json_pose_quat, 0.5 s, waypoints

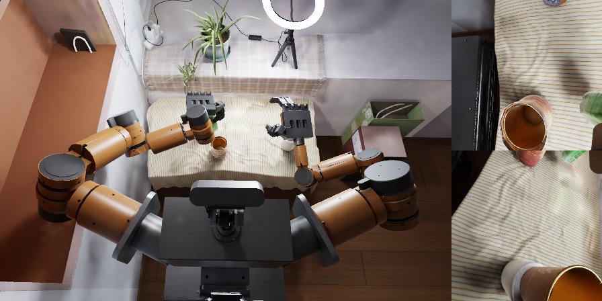R 485 -210 231, 31 49 -81, -89 46 -6, 99, tips -94 -62 158, -139 -166 150, -115 -187 147, -37 -90 42, -19 -109 34. L 543 91 138, -23 -14 -96, 66 70 -26, 58, tips -92 71 152, -119 143 149, -82 148 151, -37 90 41, -19 109 34. Camera -221 3 1391, 42 0 -91, 1 -100 1
{"right": {"position": [0.485, -0.210, 0.231], "rotation": [0.276, -0.502, 0.809, 0.134], "gripper": 0.099, "thumb": [-0.094, -0.062, 0.158], "index": [-0.139, -0.166, 0.150], "middle": [-0.115, -0.187, 0.147], "ring": [-0.037, -0.090, 0.042], "little": [-0.019, -0.109, 0.034]}, "left": {"position": [0.543, 0.091, 0.138], "rotation": [0.083, -0.371, -0.918, 0.108], "gripper": 0.058, "thumb": [-0.092, 0.071, 0.152], "index": [-0.119, 0.143, 0.149], "middle": [-0.082, 0.148, 0.151], "ring": [-0.037, 0.090, 0.041], "little": [-0.019, 0.109, 0.034]}}

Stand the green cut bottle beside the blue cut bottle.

{"right": {"thumb": [-0.093, -0.063, 0.158], "index": [-0.140, -0.167, 0.149], "middle": [-0.116, -0.188, 0.147], "ring": [-0.037, -0.090, 0.043]}, "left": {"position": [0.544, 0.228, 0.127], "rotation": [0.011, -0.180, -0.983, 0.037], "gripper": 0.057, "thumb": [-0.092, 0.071, 0.151], "index": [-0.119, 0.144, 0.149], "middle": [-0.082, 0.147, 0.151]}}
